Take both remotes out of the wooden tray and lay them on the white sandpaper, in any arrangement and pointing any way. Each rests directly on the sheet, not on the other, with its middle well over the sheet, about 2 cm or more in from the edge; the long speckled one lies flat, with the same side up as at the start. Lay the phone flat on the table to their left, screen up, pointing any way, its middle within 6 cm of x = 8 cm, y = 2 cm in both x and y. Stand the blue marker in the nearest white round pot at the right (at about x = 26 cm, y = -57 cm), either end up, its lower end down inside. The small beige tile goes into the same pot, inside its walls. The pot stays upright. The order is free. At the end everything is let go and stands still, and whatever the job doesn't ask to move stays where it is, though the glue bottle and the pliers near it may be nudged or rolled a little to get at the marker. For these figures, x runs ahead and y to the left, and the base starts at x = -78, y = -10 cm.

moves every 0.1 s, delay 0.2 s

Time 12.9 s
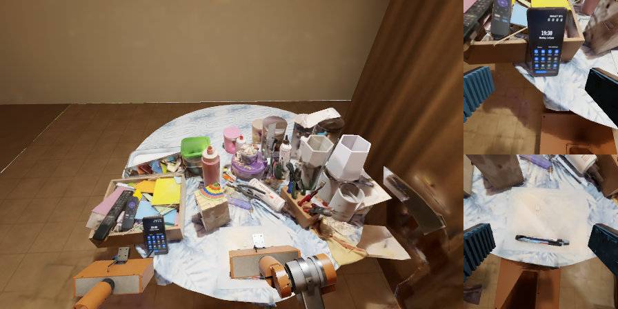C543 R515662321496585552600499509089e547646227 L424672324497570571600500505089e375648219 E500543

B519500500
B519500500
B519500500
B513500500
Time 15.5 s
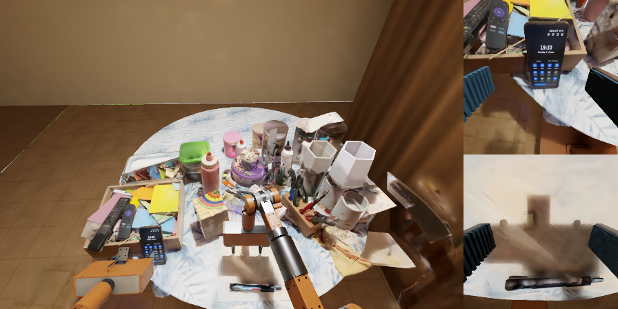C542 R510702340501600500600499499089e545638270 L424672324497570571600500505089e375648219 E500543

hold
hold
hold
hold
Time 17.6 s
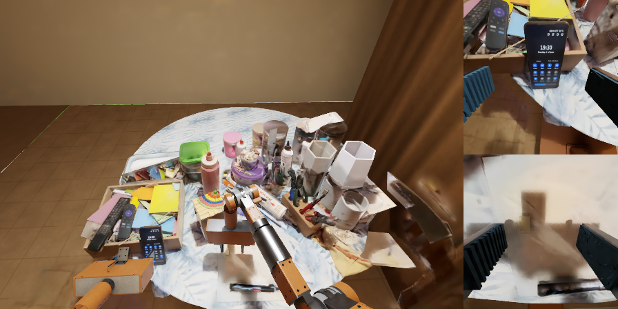C542 R497704342501600499600499496066e541632277 L424672324497570571600500505089e375648219 E500543

R497500501501500500495
R496500500
R495500500
R495500501
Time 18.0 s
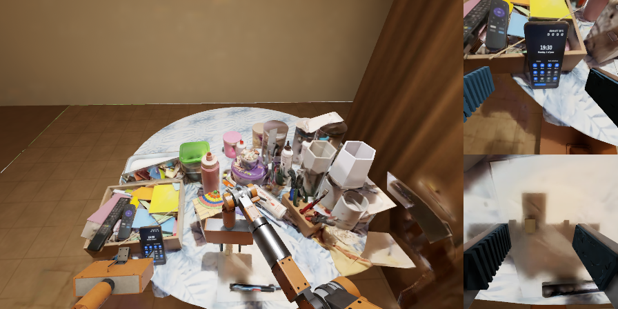C542 R496704342501600500600499495058e542631279 L424672324497570571600500505089e375648219 E500543

R496501501e503498507
R496500501e504498507
R498500502
R497501501
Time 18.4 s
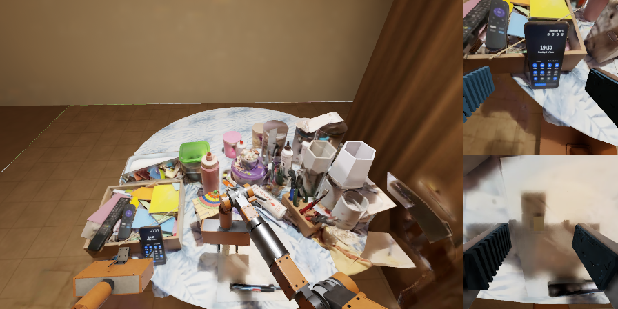C542 R493704342501600500600499495058e541630280 L424672324497570571600500505089e375648219 E500543

R496501500
R498500500
hold
hold
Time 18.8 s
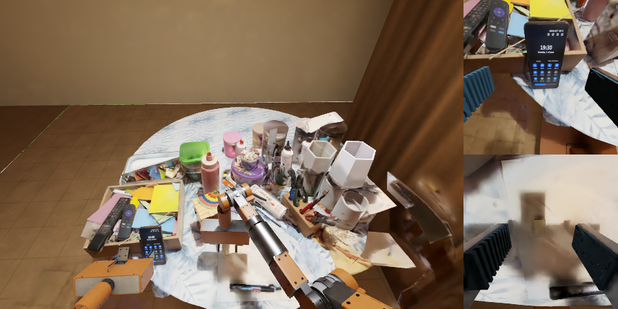C542 R493704343501600500600499495058e541630281 L424672324497570571600500505089e375648219 E500543

hold
R500505499500500500490
R500510499500500500490
R500507499499500500495
R500506500499500500488
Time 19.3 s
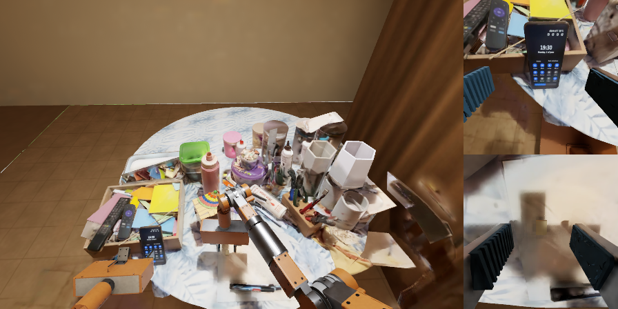C542 R492705343501600501600499495051e541630282 L424672324497570571600500505089e375648219 E500543

R500508500500499500488
R501507500500499500493
R500506500500500500487
R500507500500500500488
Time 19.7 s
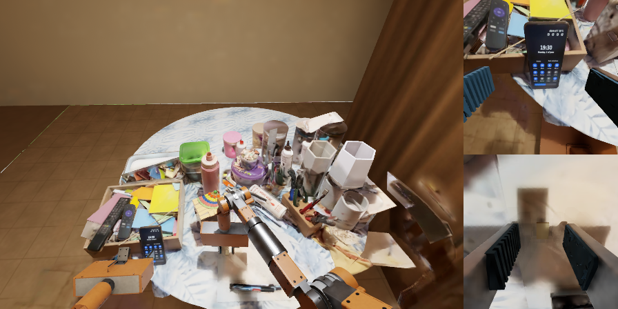C542 R492709342501600500600499496039e541629282 L424672324497570571600500505089e375648219 E500543

R500507500500500500494e505501504
R501504500e505501505
R502504501
R500504500
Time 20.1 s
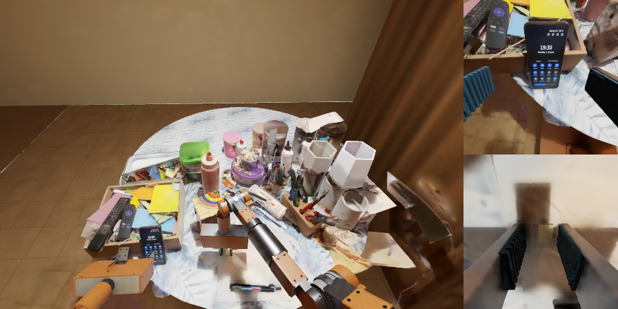C542 R492711342501600500600499496029e542629283 L424672324497570571600500505089e375648219 E500543

R500503500500500500472
R500501501500500500472
R501500500500500500482
R501500500500500500489
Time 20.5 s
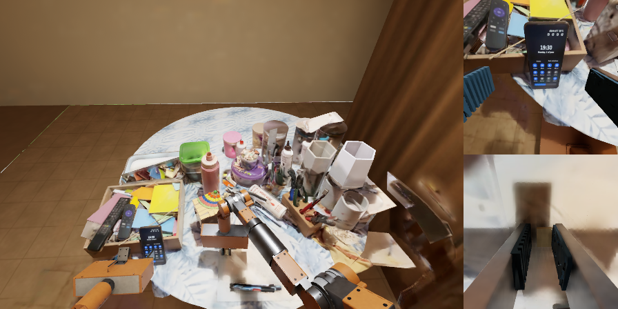C542 R492712343501600500600499496015e543629284 L424672324497570571600500505089e375648219 E500543

R500500500500500500489
R500500500500500500489
R500495500
R500490500
R500488500
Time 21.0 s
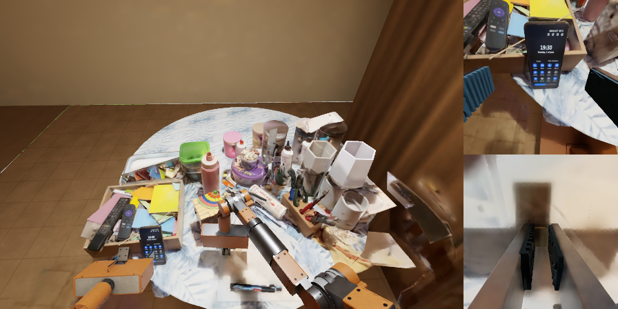C542 R492712343501600500600499496012e543629284 L424672324497570571600500505089e375648219 E500543

R500488500
R500494500
hold
hold
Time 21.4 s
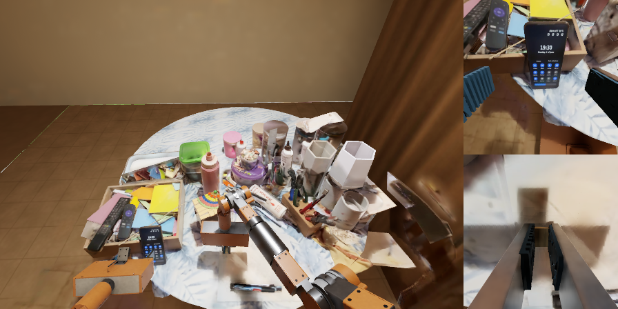C542 R492708343501600500600499496012e543630283 L424672324497570571600500505089e375648219 E500543

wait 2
R502498501e501500500
R508494504499500502490e506503500
R516489507498499504490e512508500
R526485510498499506490e519511499
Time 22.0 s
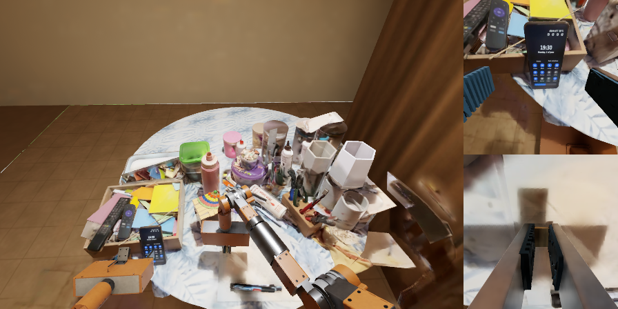C542 R493707343500600500600500496012e544630283 L424672324497570571600500505089e375648219 E500543

R536480513499499508490e525515498
R548477514499498509490e530517496
R557473513501497509490e533517495
R565470510503497508490e535517493
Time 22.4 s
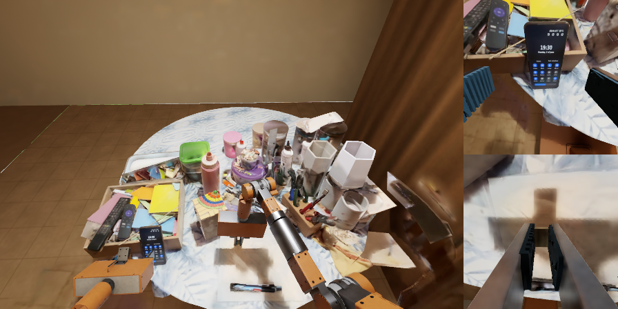C542 R505699347490599497600510499012e552635282 L424672324497570571600500505089e375648219 E500543

R571469506505496507490e537516491
R573469501506495505490e537515490
R573470496507495503490e536513490
R568471492508495502490e534512489
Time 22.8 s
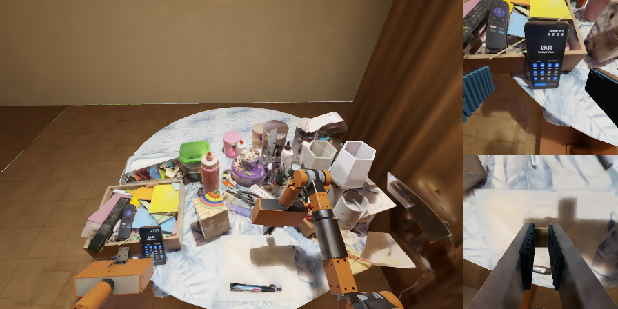C542 R533686350479598500597521507012e567642279 L424672324497570571600500505089e375648219 E500543

R560474488508496500490e530510489
R549478487507496499490e525507490
R536484489505497499490e519505493
R521491494503498499490e511502496
